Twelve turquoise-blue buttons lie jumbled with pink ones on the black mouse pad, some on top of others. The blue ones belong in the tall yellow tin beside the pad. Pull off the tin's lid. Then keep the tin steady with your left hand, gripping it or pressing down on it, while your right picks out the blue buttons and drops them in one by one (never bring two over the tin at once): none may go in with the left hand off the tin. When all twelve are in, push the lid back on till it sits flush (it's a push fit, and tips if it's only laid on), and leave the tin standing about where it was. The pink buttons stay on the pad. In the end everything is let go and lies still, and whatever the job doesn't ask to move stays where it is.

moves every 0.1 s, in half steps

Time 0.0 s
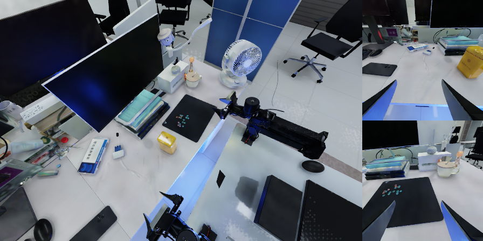C558 R551656375423525559562507578088 L470651251422520559560497580088

R480490484497498495500 L505500519
R462482467493498487500 L509500536500498500500
R452466464493502487500 L509496543502492501500
R452462467493506487500 L506494543503490503500
R451464465492504488500 L506494543505490504500
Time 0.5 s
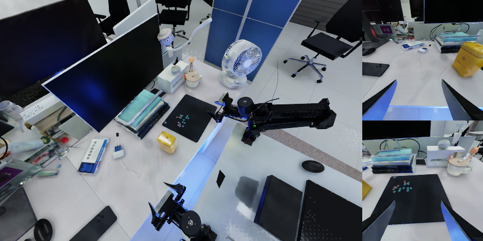C558 R541653365425539553559503581088 L474654261423524559560499580088

R473476483494506495500 L500490526507492503500
R472482480493504492500 L501488527507492503500
R460480467491502485500 L510496539504492501500
R450474457490500484500 L512496548504494501500
R473484476495504491500 L503488528509494502500
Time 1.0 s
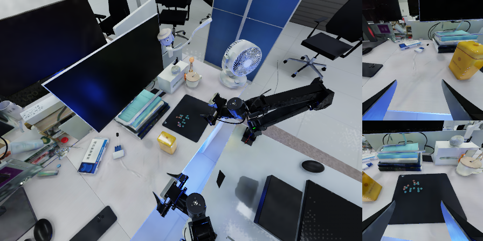C558 R531648356429550549558501582088 L477655270421524556558500582088

R473488476495504491500 L504490529509494502500
R460484467491502485500 L513498539504494501500
R449480458490500484500 L517498549504494501500
R472488475493502489500 L507494529504494501500
R473494473493502489500 L509498528504494501500
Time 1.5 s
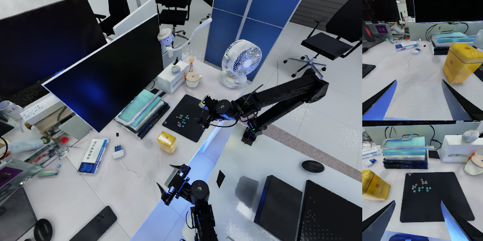C558 R522645348435561546557500582088 L480656279419523554556500583088

R459490464491500485500 L515504535503492500500
R448486453491498482500 L519504546503494500500
R470492470494500488500 L508500525503494500500
R473496470493500487500 L511504524503494500500
R461494463491500485500 L516508534500494500500
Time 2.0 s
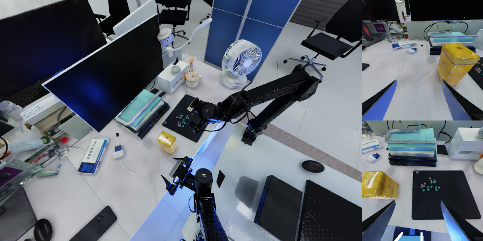C558 R512643339442571541556498583088 L484658288418524552554499584088

R449494451490498484500 L522510543
R473498470494500488500 L512504523
R474498471493500487500 L514508521500494500500
R461496463493500484500 L518510532500492500500
R449500451490498481500 L523514539497494500500
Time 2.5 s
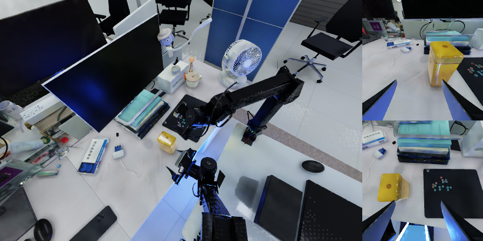C558 R500642329450580534554498584088 L489660297417524551552498585088

R476502470494498485500 L512510520497494500500
R477502471496498486500 L512510520497494500500
R468498466496500486500 L515510525499494502500
R465504464493498487500 L520512526
R477504471494500485500 L513510519499494502500
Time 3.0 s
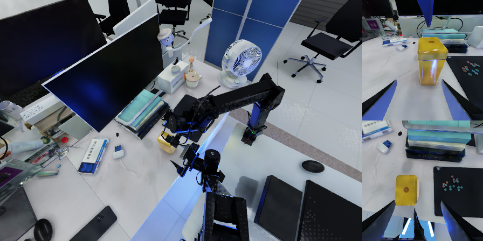C558 R491643321458586528552497586088 L493663304416525549550499586088

R488500483498500490500 L507504511
R493500487499500492500 L505504507
R490500487498500493500 L505504507
R490500487498500493500 L507504508
R495502491498500493500 L505502507
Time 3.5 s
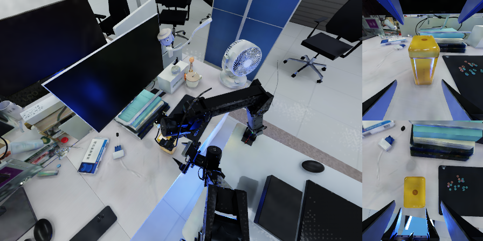C558 R488644317463589526551496586088 L495664308416525548550499587088

R496500492 L505502504497496500500
R495498491498500496500 L503502503
R495498491498500496500 L503504503
R496500492 L502504501
R503500497
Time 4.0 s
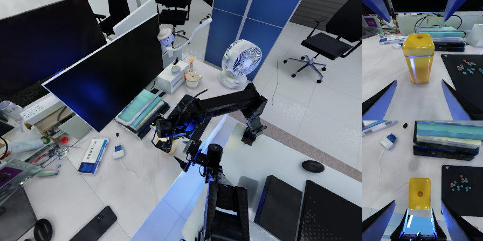C558 R485644315465590524550497587088 L496665309416526548549499587088

R504498498 L498498496
R506496499 L498498496
R504496501 L498498496
R504496501 L498498496
R504496501 L497498495
R504496501 L497498495
R504496501 L498498496
R504498501 L498498496
